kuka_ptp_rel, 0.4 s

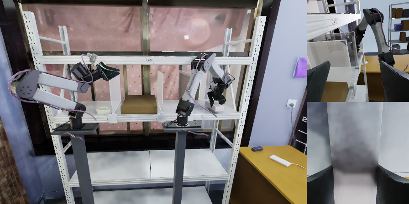R joints -57 114 79 -33 -25 -53, 271 -645 49, 54 -5 -84, 0 -100 5, 62. L joints -36 35 13 58 42 -19, 112 77 334, 9 -89 44, -98 -15 -12, 86. Camera -778 -92 405, 96 -5 -29, -6 -100 0

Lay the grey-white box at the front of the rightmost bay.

R: PTP_REL {A1 2.37, A2 5.35, A3 4.08, A4 0.25, A5 0.16, A6 0.22}
R: GRIP(21.1)
L: GRIP(86.9)
